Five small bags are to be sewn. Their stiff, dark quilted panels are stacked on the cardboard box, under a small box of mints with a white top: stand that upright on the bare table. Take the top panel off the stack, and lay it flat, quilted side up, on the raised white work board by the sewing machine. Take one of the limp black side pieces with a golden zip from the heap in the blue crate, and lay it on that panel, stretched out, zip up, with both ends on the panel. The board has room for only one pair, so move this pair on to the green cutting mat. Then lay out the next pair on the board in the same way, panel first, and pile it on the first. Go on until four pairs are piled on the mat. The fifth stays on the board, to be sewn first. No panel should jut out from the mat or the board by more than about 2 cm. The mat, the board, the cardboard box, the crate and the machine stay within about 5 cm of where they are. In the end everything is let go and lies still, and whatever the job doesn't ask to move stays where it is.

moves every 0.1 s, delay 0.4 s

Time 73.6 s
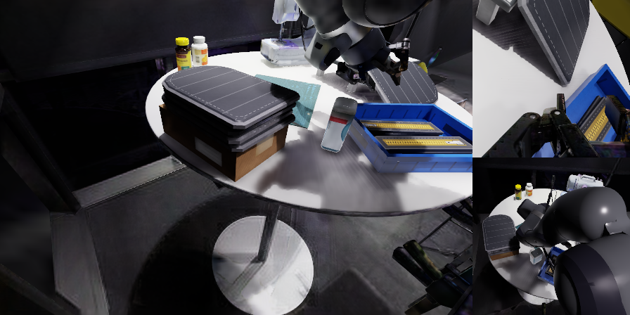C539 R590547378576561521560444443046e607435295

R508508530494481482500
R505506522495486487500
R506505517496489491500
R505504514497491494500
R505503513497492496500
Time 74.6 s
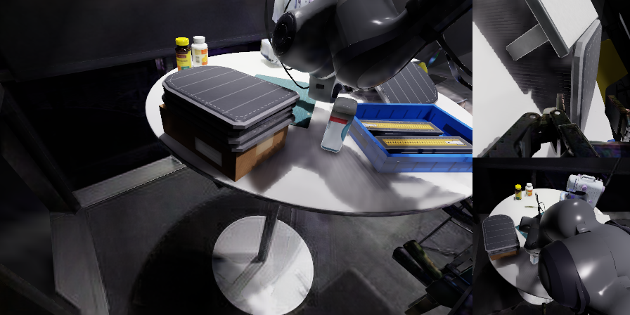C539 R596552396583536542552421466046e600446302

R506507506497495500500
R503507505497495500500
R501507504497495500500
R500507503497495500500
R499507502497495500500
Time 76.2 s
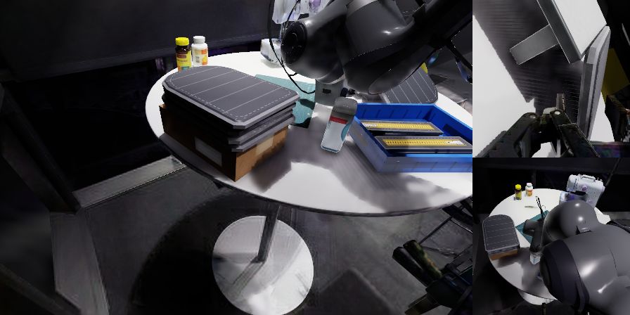C539 R599554400581536546552420471046e600446302

hold
hold
hold
hold
R500501500500501500460
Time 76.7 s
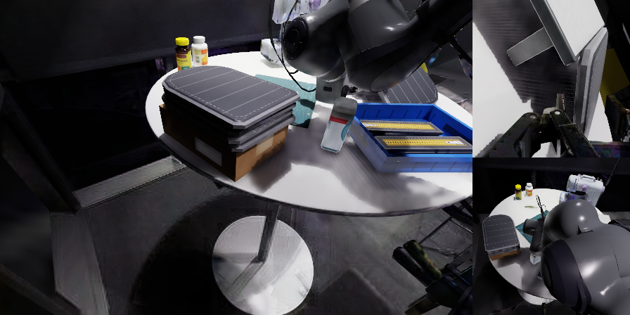C539 R599553399581536546552420471046e601445302

R500501500500501500460
R500501500500501500460
R500501500500501500468
R500501500500501500479
R500501500500501500484
R499501500500501500485
R499501500500501500485
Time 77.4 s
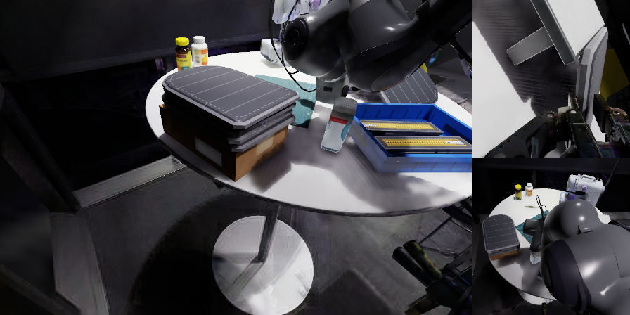C539 R599553399581536546552420471019e601445302

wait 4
R499492499
R499483499
R500476499
R501469499
R502473498
R502479497
R503486496
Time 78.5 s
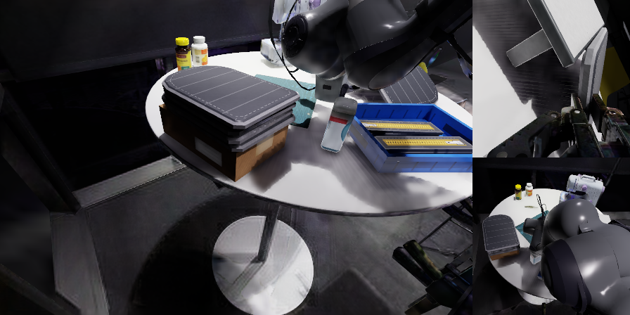C539 R598552400581537545553420470016e601445302

R504490495
R505492495
R504492495
R504492495
R503493496
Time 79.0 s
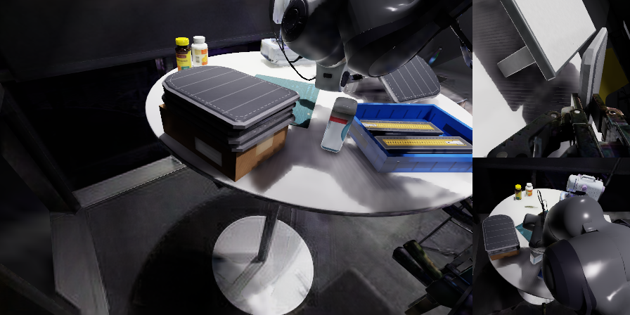C539 R598547401581537545553421470016e602443301

R501495497
R500497498
hold
hold
R499501502
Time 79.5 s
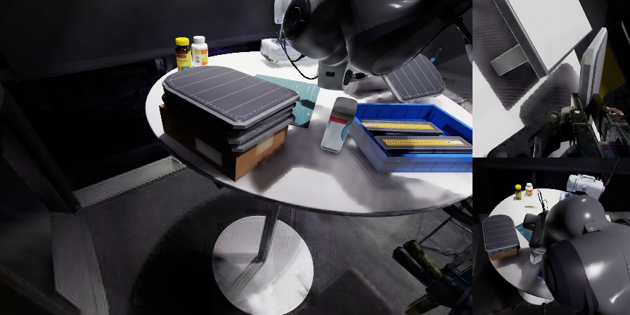C539 R599545400582537545552420470016e602442300

R499501502
R500501503
R500501503
R500501503
R500501503
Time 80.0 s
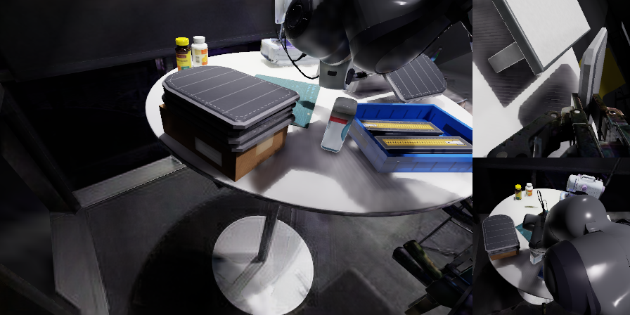C539 R599545399581537545552420471016e603441299

R500501503
R500501503
R499501502
R499501502
R499502501
R499502501
R499502501
R499501501
R498501501
R498500501
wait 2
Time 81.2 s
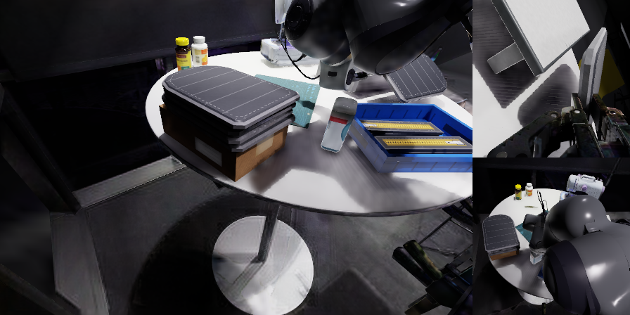C539 R599545399581536545552420471016e603441299

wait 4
R497494507497500500490
R493488515494500499490
R489481524489499497490
R486477530486500496490
R486478534483501495490
R487480536481502495490
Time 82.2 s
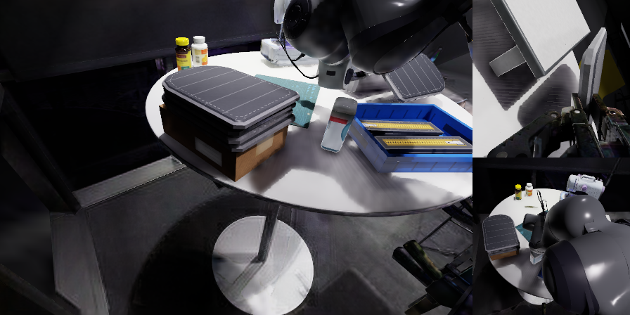C539 R598544400581536546552420471016e602442300

R487486539480502494490
R488490541479502494490
R488498543477501493490
R488503542477501493490
R491507532481502495490
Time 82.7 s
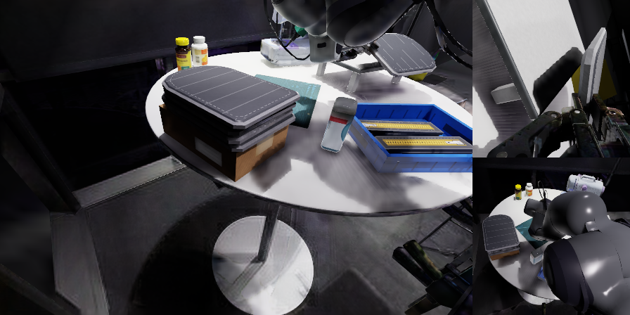C539 R592534412582538543549414484016e601446303

R493514527482502496490
R495517522481502496490
R497515517484502497490
R499517511488502499490
R501518506491502500490
